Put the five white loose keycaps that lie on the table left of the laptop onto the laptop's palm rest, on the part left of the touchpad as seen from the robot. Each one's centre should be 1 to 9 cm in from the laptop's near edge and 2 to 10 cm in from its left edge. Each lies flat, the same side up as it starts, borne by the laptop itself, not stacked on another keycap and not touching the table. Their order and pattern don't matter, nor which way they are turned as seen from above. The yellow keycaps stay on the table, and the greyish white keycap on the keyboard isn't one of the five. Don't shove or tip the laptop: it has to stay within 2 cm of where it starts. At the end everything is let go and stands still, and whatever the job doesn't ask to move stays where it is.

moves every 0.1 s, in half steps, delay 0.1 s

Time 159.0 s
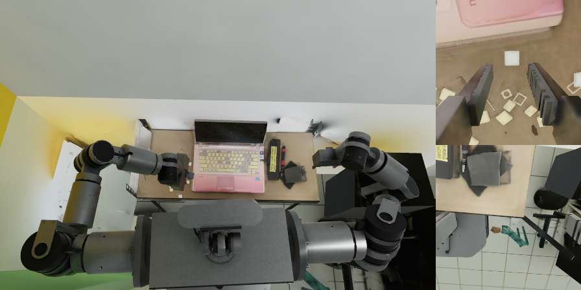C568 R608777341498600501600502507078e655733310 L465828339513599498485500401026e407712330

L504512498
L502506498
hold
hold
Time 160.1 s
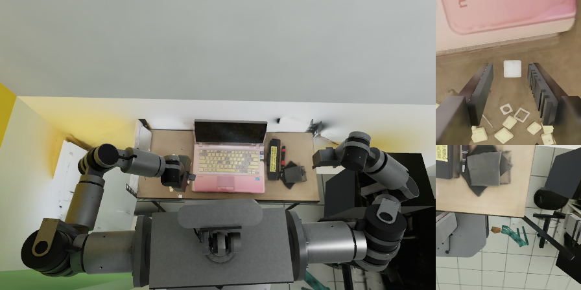C568 R608777341498600501600502507078e655733310 L465834339513599498484500401026e410716329

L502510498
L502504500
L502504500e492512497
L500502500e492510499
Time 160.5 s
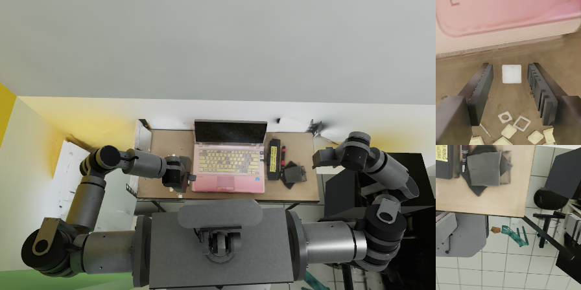C568 R608777341498600501600502507078e655733310 L466835339513599498484500401026e410718328

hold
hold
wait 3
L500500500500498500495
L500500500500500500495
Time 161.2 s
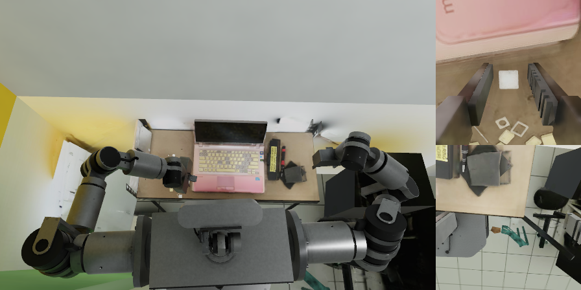C568 R608777341498600501600502507078e655733310 L466836338513599498485500401023e410719328

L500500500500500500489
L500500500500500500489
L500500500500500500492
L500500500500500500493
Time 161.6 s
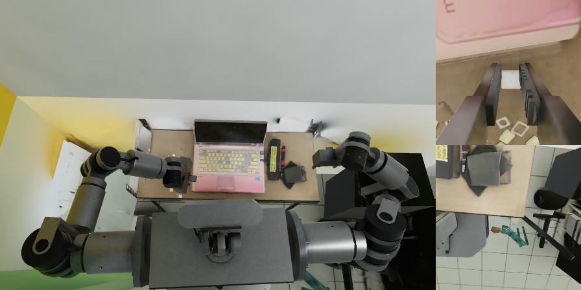C568 R608777341498600501600502507078e655733310 L466836339513599498484500401013e410719328

L500500500500500500494
L500500500500500500495
L498496500500500500495
L498490500500500500505
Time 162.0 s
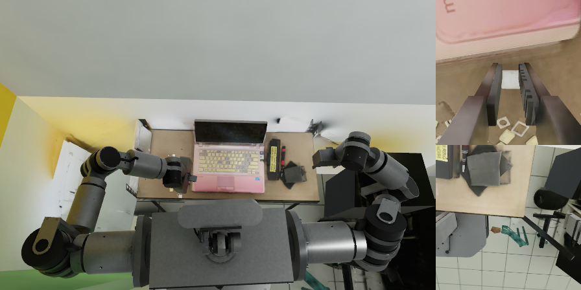C568 R608777341498600501600502507078e655733310 L466835338513599497484500401012e410718328

L498476502500498500500
L496466502
L510460499500488500500
L524458494500478500500
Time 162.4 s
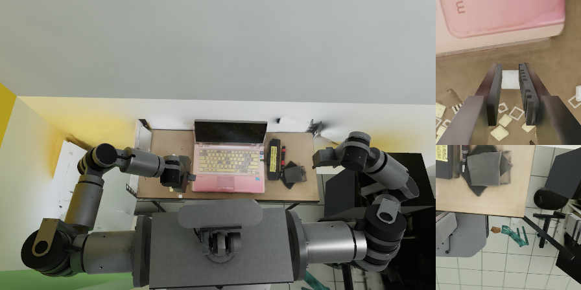C568 R608777341498600501600502507078e655733310 L466829339513599498490499400013e410715329

L547478488502476500500
L567498484502476500500
L555512485500484500500e537532485
L535520489500490500500e521540484
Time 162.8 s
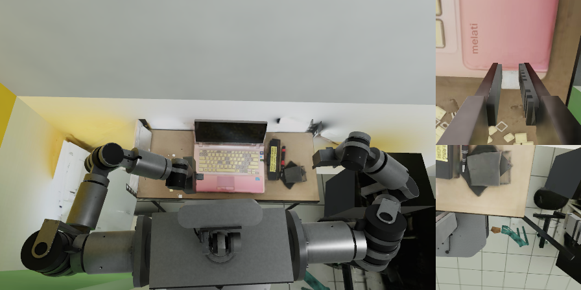C568 R608777341498600501600502507078e655733310 L478827336514599501506500400013e415714328

L515522493
L504520498
L502514500
L502508498
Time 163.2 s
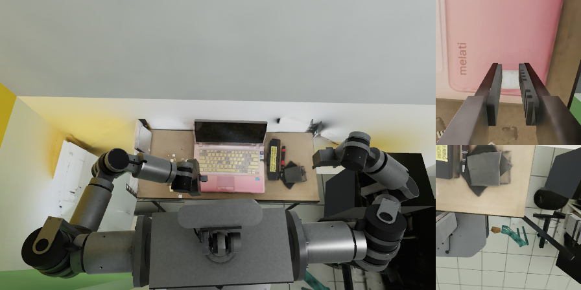C568 R608777341498600501600502507078e655733310 L479831335513599501510500400013e417719326

L500504500
Le490516497
Le490516497
hold
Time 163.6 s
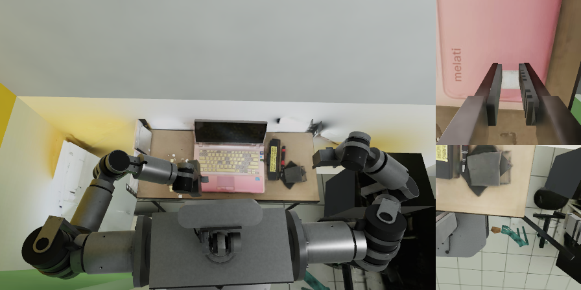C568 R608777341498600501600502507078e655733310 L480832335514599501509500400013e417721326

hold
hold
hold
hold
L500500498500500500514
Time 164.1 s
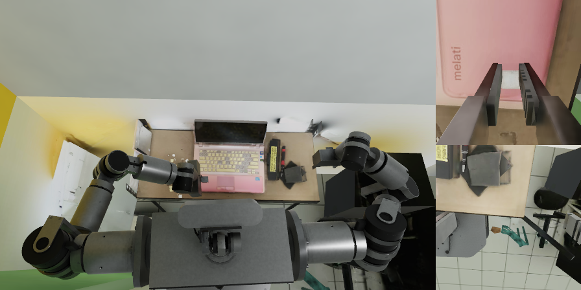C568 R608777341498600501600502507078e655733310 L480832335513599501509500400013e417721325

L500500500500500500514
L500490500
L500480500
L492474519500502498500
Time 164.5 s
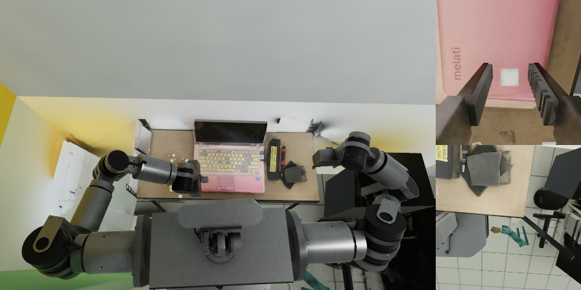C568 R608777341498600501600502507078e655733310 L480830335513599501508500400026e416721326

L483472534e467494509
L471484559500504496500e460504506
L461498578499506494500
L459500580499504492500
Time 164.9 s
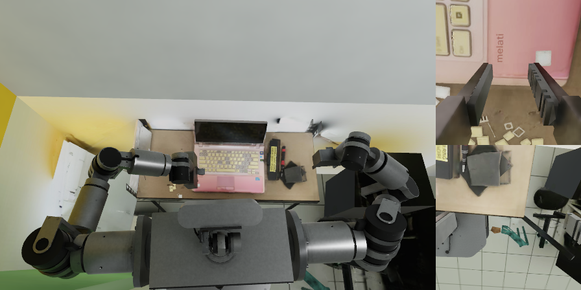C568 R608777341498600501600502507078e655733310 L474826347516599501503500400026e410720327

L459500578499504494500
L468504563500502496500
L478506546500502496500
L488512525
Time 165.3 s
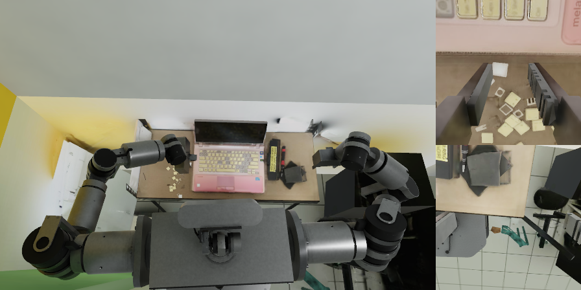C568 R608777341498600501600502507078e655733310 L466826362520598501500501400026e407723327

L499518508
L504516500
L502510500
L500504500
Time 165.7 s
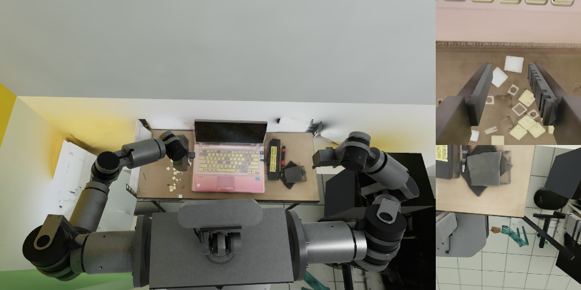C568 R608777341498600501600502507078e655733310 L466829363520598500501500400026e409725325

hold
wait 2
L504508498
L507518493
L507522493
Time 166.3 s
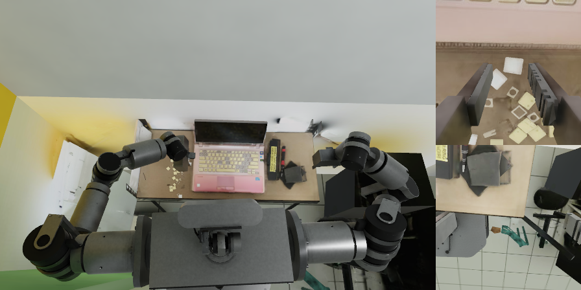C568 R608777341498600501600502507078e655733310 L467831362520598500501500400026e410727324

L506522495
L506516497
L504510498
L502506498
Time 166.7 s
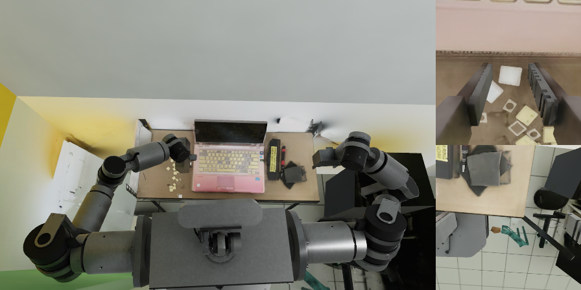C568 R608777341498600501600502507078e655733310 L468835362520598500501500400026e413729323

hold
hold
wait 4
L500502500
hold
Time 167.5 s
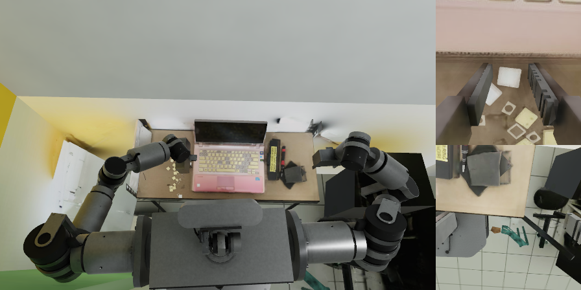C568 R608777341498600501600502507078e655733310 L468835362520598500501500400026e413730322

hold
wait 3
L500502500
hold
hold
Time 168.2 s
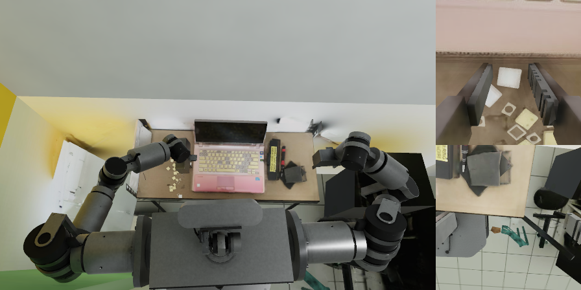C568 R608777341498600501600502507078e655733310 L468835362520598500501500400026e414730322

hold
hold
hold
L500502500
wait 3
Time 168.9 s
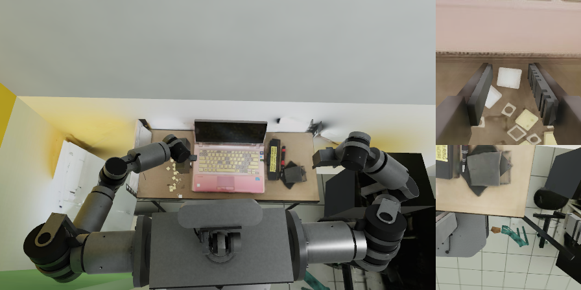C568 R608777341498600501600502507078e655733310 L468836362520598500501500400026e414730322

hold
L500500500500500500495
L500500500500502500495
L500500500500500500489
L500500500500500500489
L500500500500500500491
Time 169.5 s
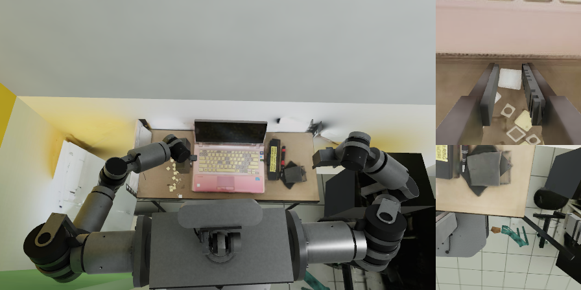C568 R608777341498600501600502507078e655733310 L468836362521598500501500400016e414730322

L500500500500500500492
L500500500500500500495
L500496500500500500495
L498490500500500500505
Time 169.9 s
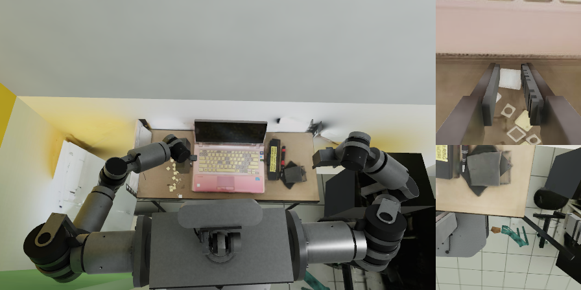C568 R608777341498600501600502507078e655733310 L468836361521598500500499400016e413730323

L494480499
L492470501
L495460494
L503454486500496500500
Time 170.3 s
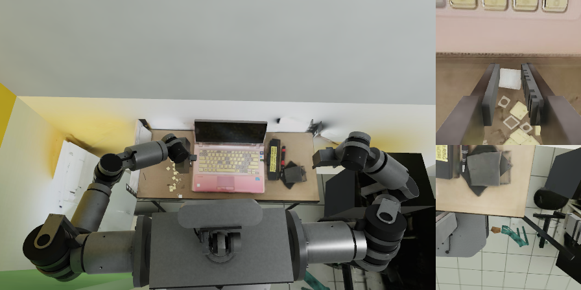C568 R608777341498600501600502507078e655733310 L468831360521598499501499400016e410726325

L523470466502492500500
L545492446502492500500
L545498444500494500500
L545498446500494500500
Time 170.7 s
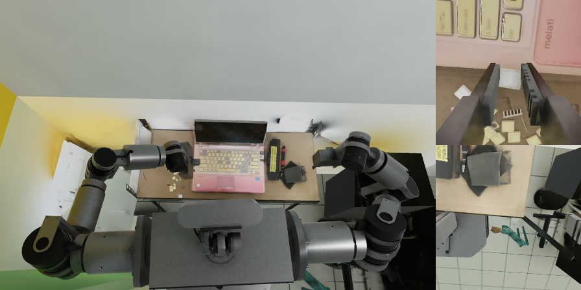C568 R608777341498600501600502507078e655733310 L474826350521598501508499400016e408721327

L533510463
L520520476
L509520487
L504518496
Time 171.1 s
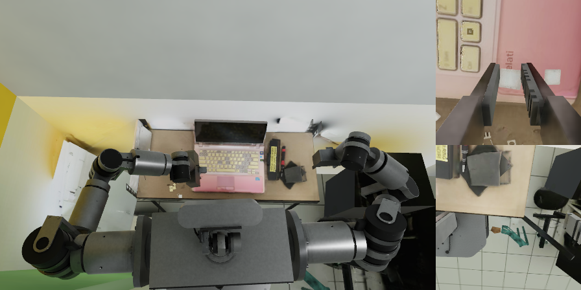C568 R608777341498600501600502507078e655733310 L479828344521598502509500400016e412722326

L500512500
L500508498
L500504500e495516494
L500502500e495514494
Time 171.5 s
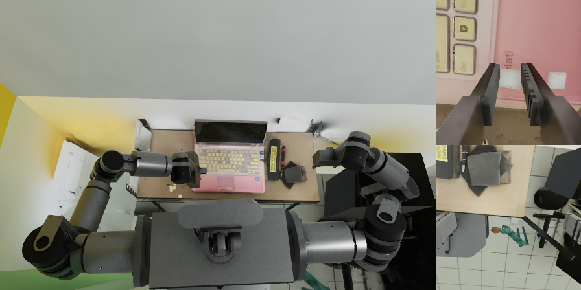C568 R608777341498600501600502507078e655733310 L480830344521598502509500400016e412724326

hold
hold
hold
hold
L500500500500498500514
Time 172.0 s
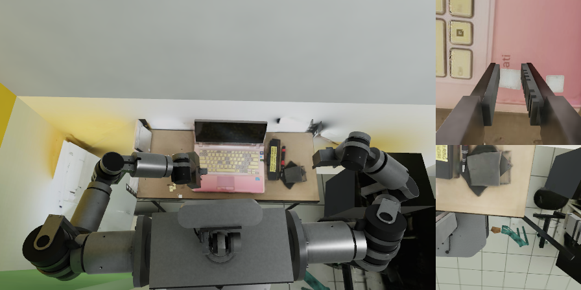C568 R608777341498600501600502507078e655733310 L480831344521598502508500400016e412725325

L500500500500500500510
L500490500
L500482500
L491474513500490500500
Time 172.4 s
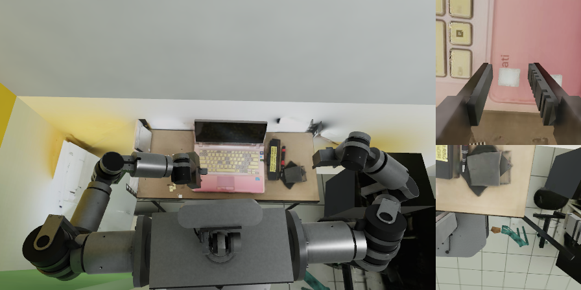C568 R608777341498600501600502507078e655733310 L480829344521598502508500400027e411724326

L480468524500482500500
L464476543500476500500
L451488561500470500500
L448492563500468500500
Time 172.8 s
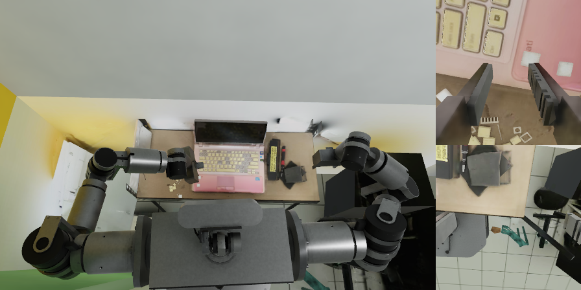C568 R608777341498600501600502507078e655733310 L473824352520598505526500403027e406721327

L447492561500466500500
L458498550500474500500
L468502541500482500500
L484510524500490500500
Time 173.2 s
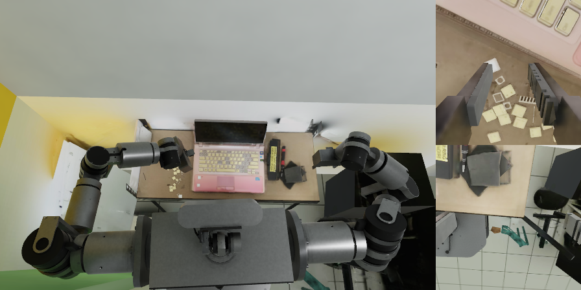C568 R608777341498600501600502507078e655733310 L464823364519598509544500410027e402721328

L497516508
L502512500
L502508500
L500504500
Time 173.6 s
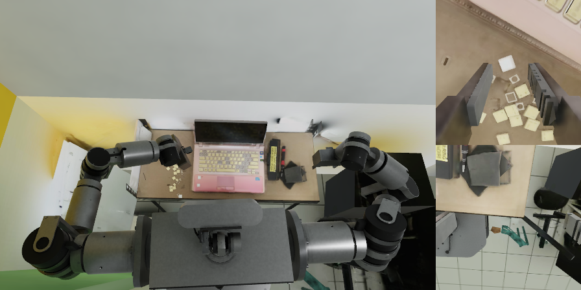C568 R608777341498600501600502507078e655733310 L463825365518598509546500411027e402722327

hold
hold
hold
L502502502500500500474
L502506502500500500474
